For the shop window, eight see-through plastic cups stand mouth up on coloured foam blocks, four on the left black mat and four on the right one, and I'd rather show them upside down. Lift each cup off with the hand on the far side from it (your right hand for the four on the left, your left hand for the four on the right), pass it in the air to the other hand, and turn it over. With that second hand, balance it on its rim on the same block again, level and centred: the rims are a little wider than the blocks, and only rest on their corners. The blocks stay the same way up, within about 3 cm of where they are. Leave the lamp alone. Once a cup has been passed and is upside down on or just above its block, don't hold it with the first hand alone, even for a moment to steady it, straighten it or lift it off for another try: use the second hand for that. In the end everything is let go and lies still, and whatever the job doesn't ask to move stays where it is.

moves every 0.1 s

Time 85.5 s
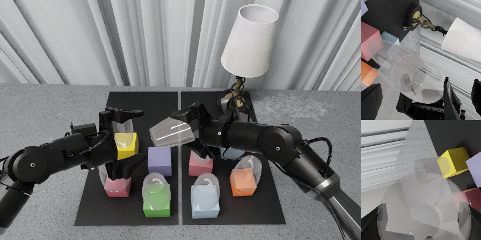C551 R501613334425545548530588464074 L479607326570537561498415553100

R520492501482521522500 L523491499500506495500
R518495503485518519500 L519491500500504495500
R512496505491512513500 L512490497501503496500
R507496507496507507500 L507489494501502496500
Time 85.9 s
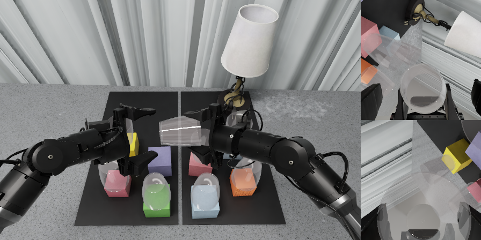C551 R505612332426540554507584446074 L484608329572537559499416554100

R504496508500504503500 L503487492501502496500
R503496508501503502500 L502487492501502496500
R502497508501502501500 L502487492501502497500
R502497508501502501500 L501488491501502497500
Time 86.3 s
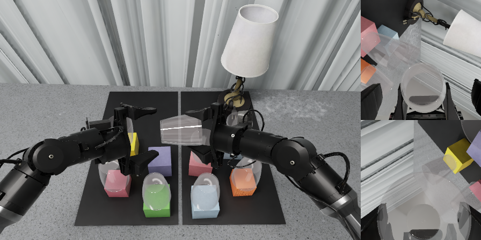C551 R506612333426540555505584446074 L485607329573536559499415553100

R501498506 L501490492501502497500
R500498505 L501493492
R500499504 L500495493
R500499502 L499497496
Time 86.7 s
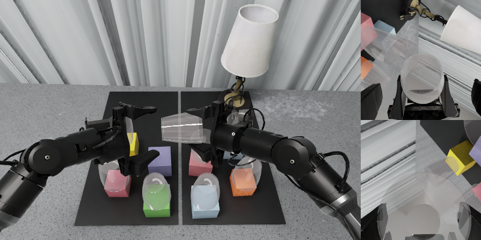C551 R506611334427539556504584446074 L485605327574534558497415553100

R500499501 L499499498
hold
hold
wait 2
L507504506500500500495
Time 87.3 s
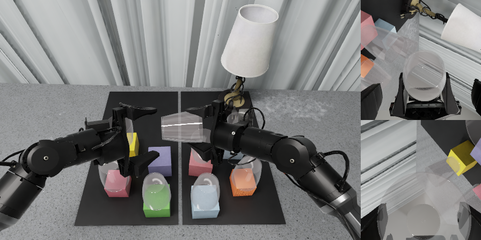C551 R506611334427539556504584446074 L485605326575534557498415553099

L514508512500500500495
L520511519500499499492
L523514523500498499492
L520512521501498500492
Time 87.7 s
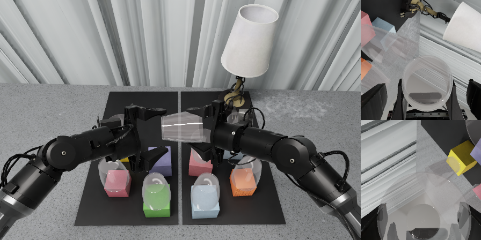C551 R506611334427539556504584446074 L491608331575534557498415553088

L517509518501499500492
L510504512501499500492
L505502508501499500492
L502500505501499500492
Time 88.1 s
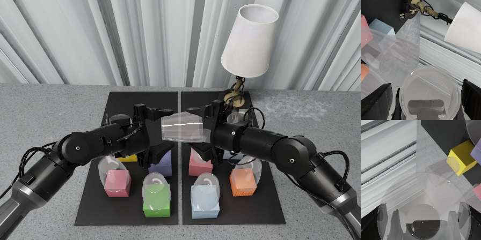C551 R506611334427539556504584446074 L494610333575534557498415553075

L501499504501499500492
L501500503501499500492
L501500503501499500492
L501501503501499500492
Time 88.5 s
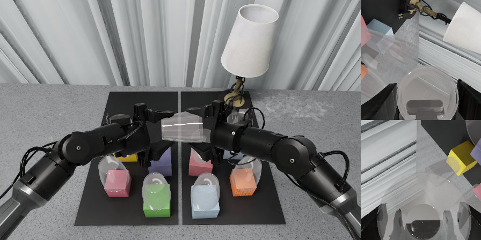C551 R506611334427539556504584446074 L494610334575533558497415552064

L501501502500499500492
L500501501500499500492
L500501501500500500495
L500501501500500500495
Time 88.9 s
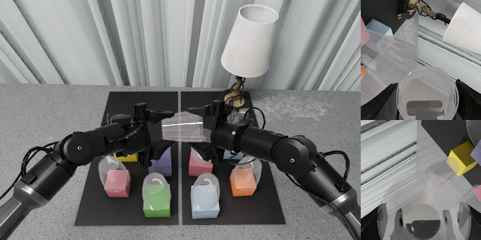C551 R506611334427539556504584447074 L495610334575533558497415552062

L500501501500500500506
hold
R499501499500500500526
R499501499500500500526
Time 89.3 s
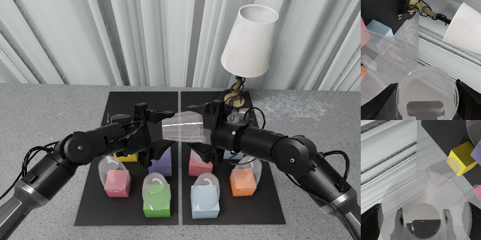C551 R506611334427539556504584447091 L495610334575533558498415552062

R509496493500500500515
R520491487 L499498499
R537490478501503499500 L500497499504502504500
R550493473501506498500 L501496499507505508500
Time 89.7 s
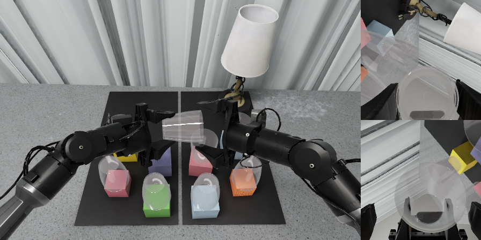C551 R514606330428537558501585448099 L495610335574533558499414551062

R564507476503513495500 L502496499512510515500
R574520481505519493500 L503497499516514521500
R574532489507523491500 L500501500520517528500
R570538495508525490500 L498504501523519532500
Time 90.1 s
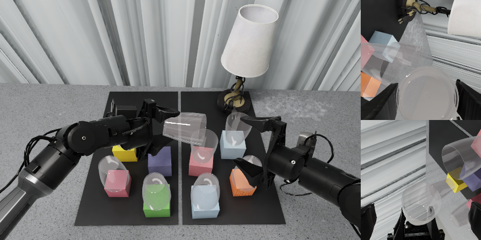C551 R537610322443535574495589454099 L496609336575540553525409534062

R559535500508522490500 L493508504524519536500
R551531503508520492500 L490510506525520538500
R532521505505513494500 L487513508525520540500
R518513507502507496500 L484515509525520541500
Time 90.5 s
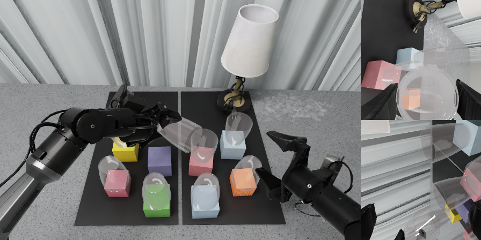C551 R550617320459532585494592462099 L494613338567556549563423503062

R509508508500504497500 L481518510524519542500
R506507508500503497500 L479519512524519542500
R505508508500502497500 L479522513523519542500
R504508508500502497500 L479524513523519542500
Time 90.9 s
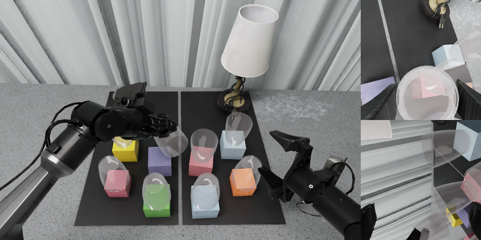C551 R552618320461532587493593463099 L489620341550571550586459471062

R502507507 L482527510520517537500
R502504505 L484531508518516534500
R501503503 L487532506514512526500
R500502501 L490529506512509518500
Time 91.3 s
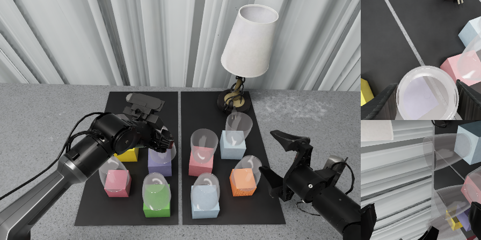C551 R552618321463531587494593464099 L487632342536578551588490453062

R499502501 L492516506509505511500
L493504505507503507500
L493495505507502505500
L493494504506502505500
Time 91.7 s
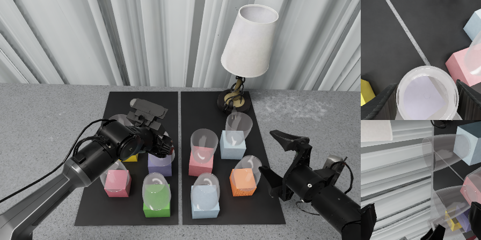C551 R552618321463532587495593464099 L487636342535578552587494451062

L492495504506501505500
L492495504506501505500
L493495503505501504500
L495494502504501502500
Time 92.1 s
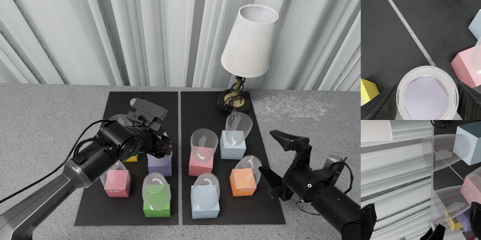C551 R552618321463532587495593464099 L485636343533577554586499450062

L497495501
L499496500
hold
hold
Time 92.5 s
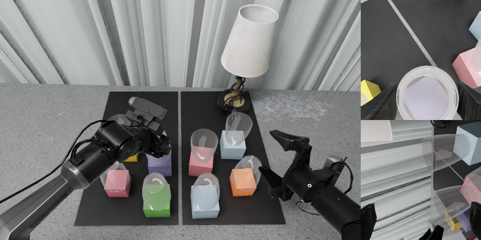C551 R552618321463532587495593464099 L485634343533576556586501449062

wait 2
L501504499
L501507499
L501510499500500501500
L502511500
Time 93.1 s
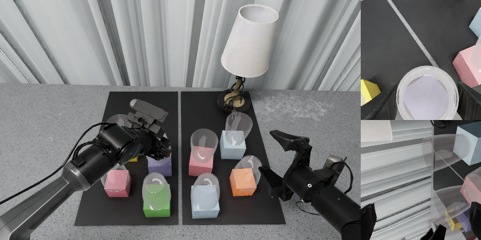C551 R552618321463532587495593464099 L485636343532577556585502448062

L501510500
L501509501
L501507501
L501505501
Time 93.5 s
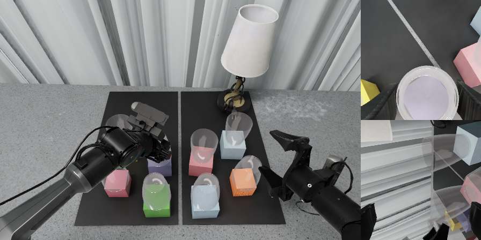C551 R552618321463532587495593464099 L485638343532576556585502448062

L500504500
L500504500
L500503500
L500502501
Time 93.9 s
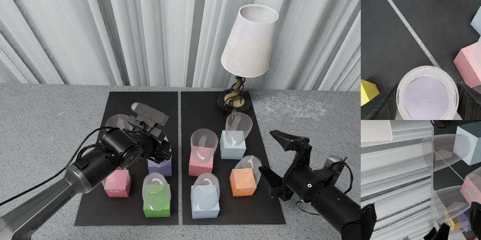C551 R552618321463532587495593464099 L485639343532576556585502448062

L500502501
L500502500
hold
hold
hold
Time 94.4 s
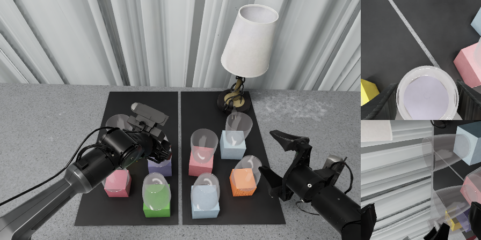C551 R552618321463532587495593464099 L485639343532576556586502449062

hold
L500501500499500500539
L500501500499500500539
L499492498499500500525
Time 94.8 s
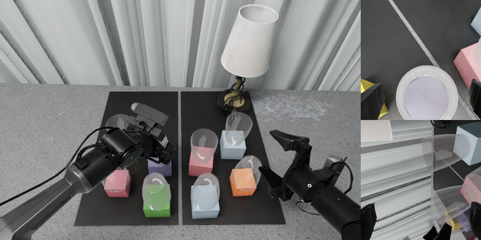C551 R552618321463532587495593464099 L485639343532576556586502449097

L497482495499500500506
L497468491499502500500
L497458486499504500500
L513461485498515500500
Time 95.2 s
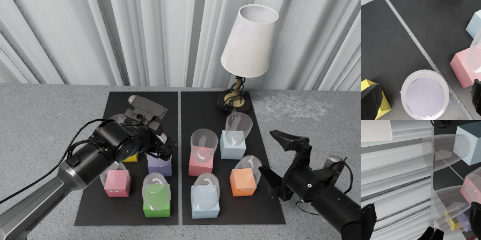C551 R552618321463532587495593464099 L485630341533576555584502447099

L528470486498525500500
L542484488499533499500
L549496490500536498500
L548503493501534497500
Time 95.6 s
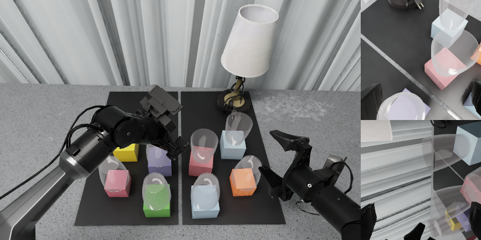C551 R552618321463532587495593464099 L498624339551575542562502421099

L545503494502531495500
L537506495502524494500
L532508497502518493500
L521503498501511493500
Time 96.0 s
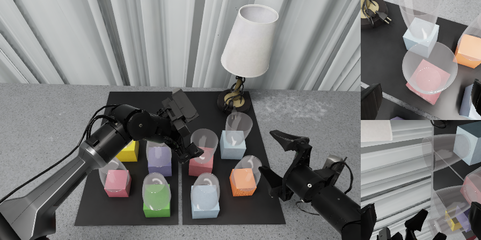C551 R552618321463532587495593464099 L509628338562573529540503408099

L513500497500505494500
L507497496499502496500
L505496496498501496500
L504495495498501496500
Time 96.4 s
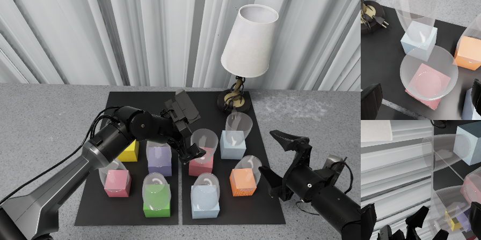C551 R552618321463532587495593464099 L510629339563572529538504408099

L504495495498501496500
L504496496498501497500
L502496497
L501497498
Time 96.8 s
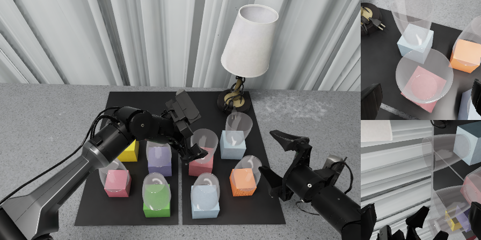C551 R552618321463532587495593464099 L511628338565571527537501407099

L500498499
L500498499
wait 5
L505508503
L510517506
L517526509
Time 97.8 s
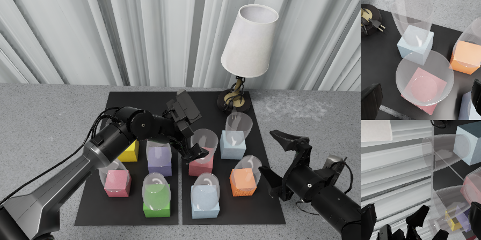C551 R552618321463532587495593464099 L512629339566570527537501407099

L521534511
L519533508
L516528506
L510517504
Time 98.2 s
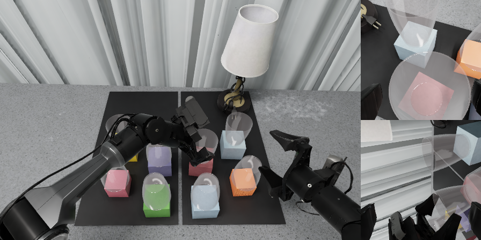C551 R552618321463532587495593464099 L517638342566571527537500407099

L506510502
L503506500
L502505499
L502505499
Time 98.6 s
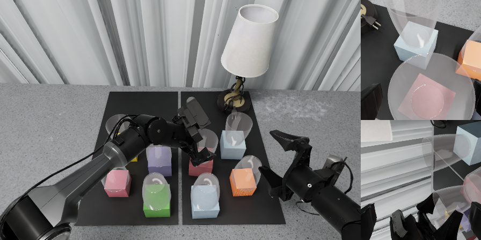C551 R552618321463532587495593464099 L518639342566570527537501407099

L502505499
L502504499
L501503499
hold
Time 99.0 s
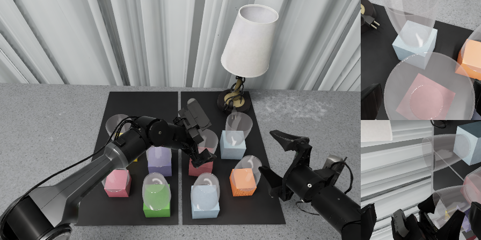C551 R552618321463532587495593464099 L518640342566571527537501407099

hold
hold
hold
L500500500501500500494
L500499500501500500494
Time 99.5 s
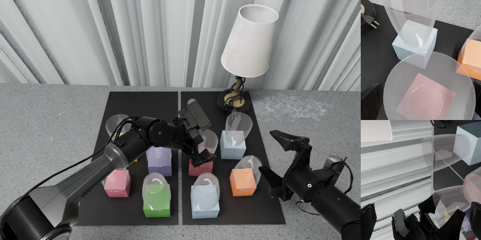C551 R552618321463532587495593464099 L518640342566570527537501407096

L500499500501500500488
L500498500500500500488
L499498500500500500488
L499499501500500500488
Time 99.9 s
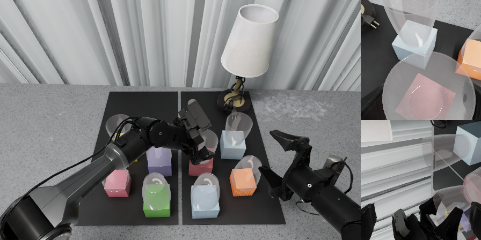C551 R552618321463532587495593464099 L519640342566570527537501407080

L500489501498498498488
L500480501496495496488
R495497500499498501500 L498470500490489492488
R490494501497496502500 L495465500486484488494
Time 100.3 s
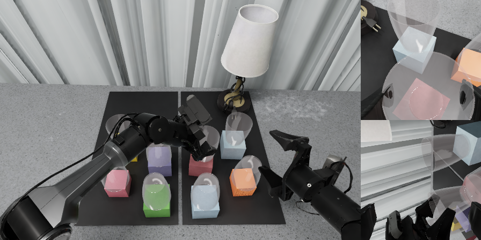C551 R552618322463532587495593463099 L519635342567569527543493410074

R484490500496493504500 L491463499480479484494
R479487499496492505500 L487461499477475481494
R475486498496490505500 L485459496474472478504
R474485498495489505500 L484460494473471476500
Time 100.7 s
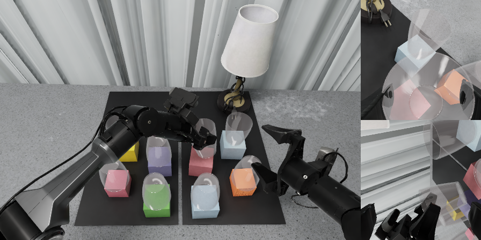C551 R546615323455534583494591459099 L516626342571563531563463431074

R470484496495488506500 L483463493472471475500
R467482495495486506500 L482468494471471475500
R464482495495485506500 L482473495470471474500
R462480493495484507500 L481476495470471474500
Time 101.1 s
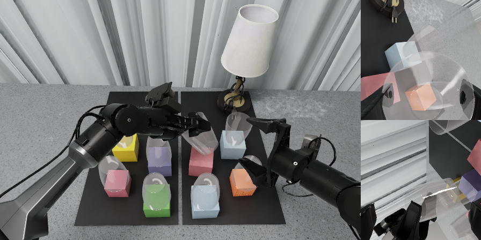C551 R537611325443536574495588453099 L510617339575555537565430470074

R461481493495485507500 L480478495470471473500
R461482493496485506500 L479480495471472473500
R464485493496487506500 L479483495471472472500
R466487493497488506500 L478486495471472471500
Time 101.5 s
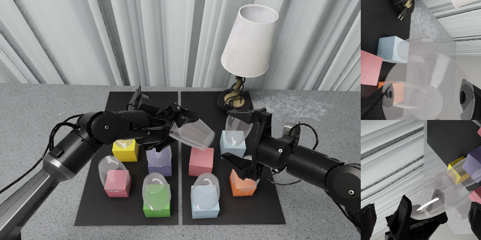C551 R526607326433536565497586449099 L503612336576546545546412513074

R469490494497490505500 L479489496472474472500
R472491495498491504500 L480491497474476474500
R477492497499493504500 L483494499478480477500
R480492497500495504500 L485496500481482480500
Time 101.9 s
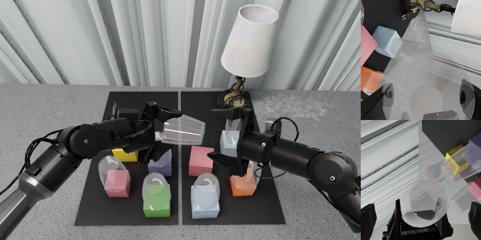C551 R518609327428537559500584446099 L496610333575540553516412544074

R487490495501497504500 L491498502488488487500
R492488493501498504500 L496499504493493492500
R496488492501498504500 L498500505497496496500
R498488492500498503500 L499500506498497497500
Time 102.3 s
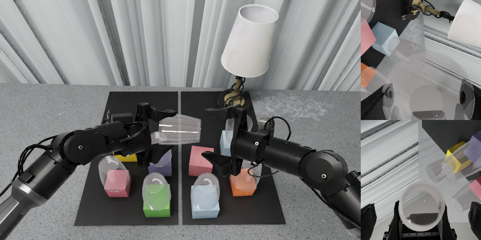C551 R515609328427537558500584446099 L495609333574538556506414550074

R498489492501498503500 L500500506498498497500
R498488491501498503500 L500500506498498497500
R499491491500498503500 L500501504498498498500
R499492492 L501502503
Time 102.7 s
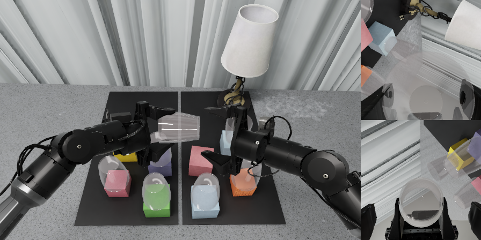C551 R515607327426535557498584447099 L495608333574536557503414551074

R500495494 L501503502
R500498497 L501503502
L501503502
L501503501
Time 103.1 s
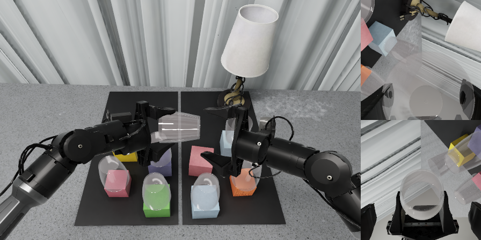C551 R515606326425534557498585447099 L495609334574537557502415552074

hold
hold
hold
R494504506500500499495
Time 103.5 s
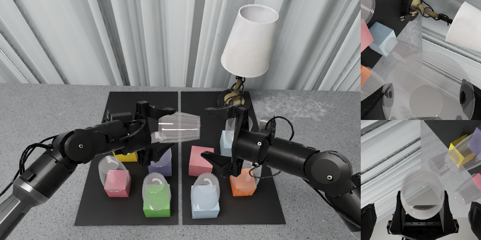C551 R515606326425534557498585447098 L495609334573537557503415552074

R487507512500501499495
R480510518500501499492
R478512522500501500492
R481510520501502500492
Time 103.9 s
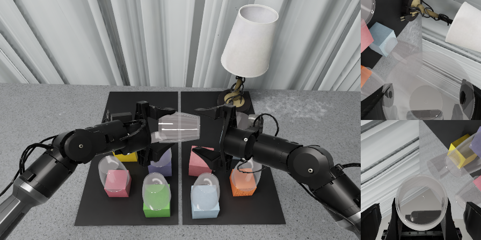C551 R509609330425535556499584446087 L495609334573537557503415552074

R484508517501502500492
R490503511501501500492
R495500507502501500492
R498499504502501500492
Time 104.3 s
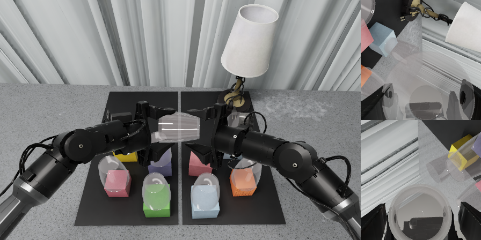C551 R506611332425536556499584445075 L495609334573537557503415552074

R499498503502501500492
R499499503502501500492
R499499502502501500492
R499499502501501500492
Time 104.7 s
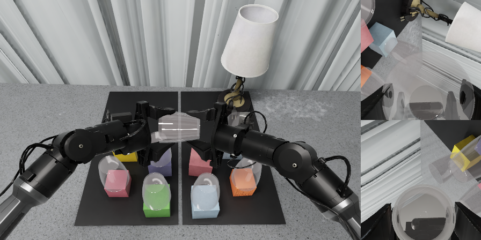C551 R506610333425535557498584446064 L495609334573537557503414552074

R500501501501500499492
R500501501500500499495
R500501501500500499495
R500501501500500500506 L500500500500500500527
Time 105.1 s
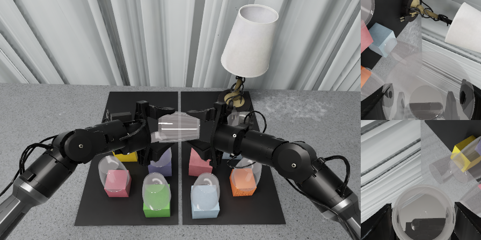C551 R506610333426535557498584446063 L494609334573537557502414552079

L500500500500501500527
L491496494500500500516
L483492488
R500499500503498496500 L468489482500498501500
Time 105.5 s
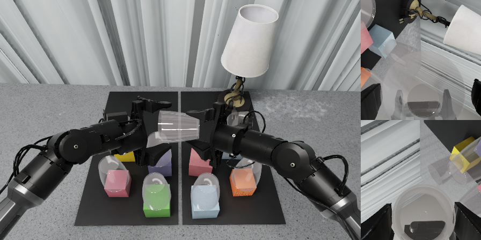C551 R505611334426535557499585447063 L491608333572536559501414551099

R499500500507495491500 L457488478500497502500
R500501501511491484500 L444495482501491503500
R500503502514488479500 L434503488501485505500
R503506503518485472500 L428513494502479506500
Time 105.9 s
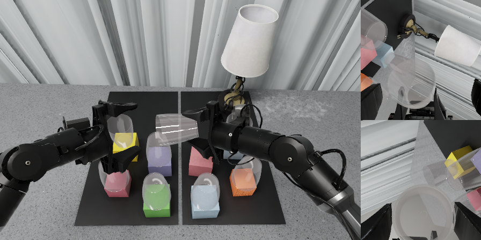C551 R505611334426541554519589459063 L472604328563535569496413548099

R506508506520483468500 L425520498502475507500
R510511507522481465500 L425525499502473508500
R513514508522481463500 L425526500502471508500
R516516508522480462500 L430525499503472508500
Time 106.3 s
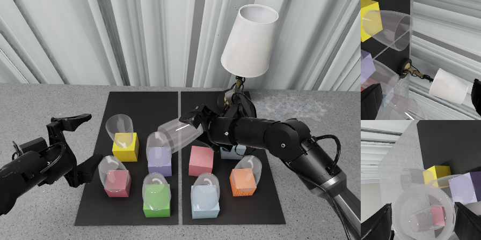C551 R507615337433555550558581489063 L447610326536537586489410543099

R518517509522480462500 L436524498503474507500
R519519509521479462500 L446521497503478507500
R520520509521479462500 L454519497503481507500
R519522508520479462500 L471513500501488505500
